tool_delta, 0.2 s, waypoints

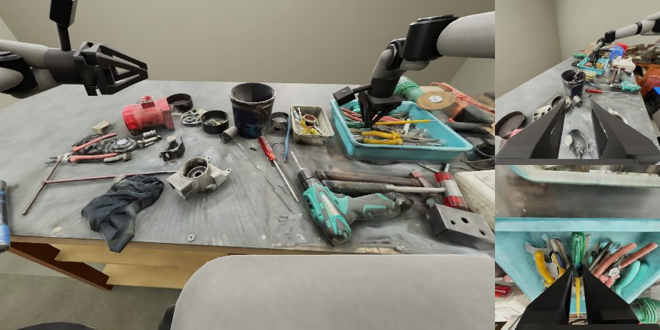R 349 305 471, 13 99 1, 4 -2 100, 16. L -217 140 406, 91 17 37, 38 0 -93, 40. Base. Camera 365, 0 71 70, 100 0 0

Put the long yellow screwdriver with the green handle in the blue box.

R501501505500500500484 L500500500500500500501
